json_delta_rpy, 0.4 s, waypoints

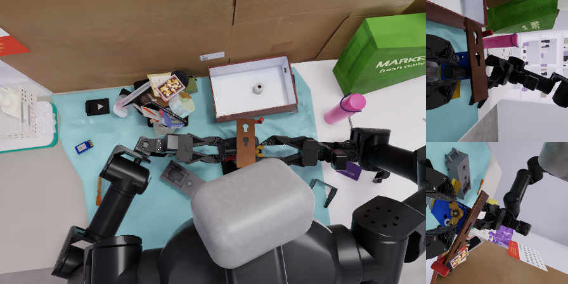R 244 -125 159, 13 99 -1, 92 -12 37, 38. L 259 -14 161, -12 -96 -26, -99 13 -1, 22. Camera 139 44 1116, 16 -2 -99, -12 -99 0

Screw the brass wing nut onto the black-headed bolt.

{"right": {"position": {"x": -3.7, "y": -2.9, "z": 0.9}, "rotation": {"roll": 7.3, "pitch": 45.5, "yaw": 3.5}, "grip": 0.00}, "left": {"position": {"x": -0.1, "y": 0.5, "z": -0.3}, "rotation": {"roll": 0.0, "pitch": -0.1, "yaw": 0.0}, "grip": 0.00}}
